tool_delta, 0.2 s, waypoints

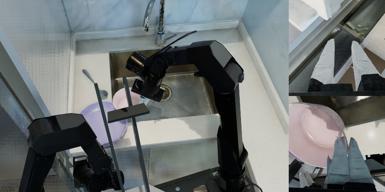R -6 867 554, -22 97 7, 93 23 -29, 4. L -252 939 343, -56 64 53, 2 65 -76, 25. Camera 970, 0 83 56, 100 0 0

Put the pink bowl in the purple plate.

R458457517500495481496 L500500500500500500501
